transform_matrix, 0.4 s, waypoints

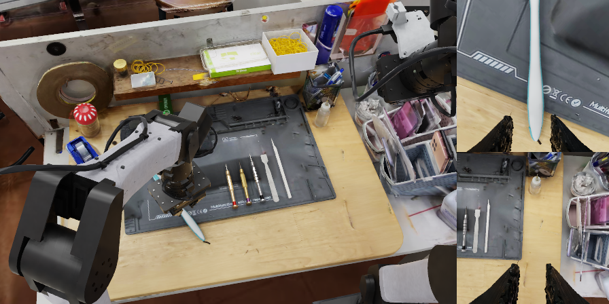R 282 -284 312, 48 0 -88, 2 -100 1, 21. L 261 77 55, -4 2 -100, 42 -91 -3, 30. Camera -105 56 813, 53 -11 -84, -19 -98 0
right matrix: 0.875 0.017 0.483 0.282 0.019 -1.000 0.001 -0.284 0.483 0.008 -0.876 0.312; gripper: 0.021
left matrix: 0.907 0.420 -0.037 0.261 0.421 -0.907 0.017 0.077 -0.026 -0.031 -0.999 0.055; gripper: 0.030

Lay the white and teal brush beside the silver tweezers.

right matrix: 0.876 0.015 0.482 0.282 0.017 -1.000 0.000 -0.284 0.482 0.008 -0.876 0.312
left matrix: 0.904 0.428 -0.013 0.266 0.428 -0.904 0.001 0.078 -0.011 -0.007 -1.000 0.058
